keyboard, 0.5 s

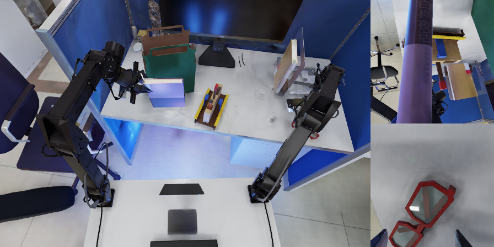R 553 809 488, -2 95 -33, 23 32 92, 58. L -123 628 518, 71 69 13, 0 -19 98, 19. Camera 858, 1 86 50, 100 -1 0

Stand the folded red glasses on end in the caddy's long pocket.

R> d9 r3 s15 i2 e45 l9 z2 L> x19
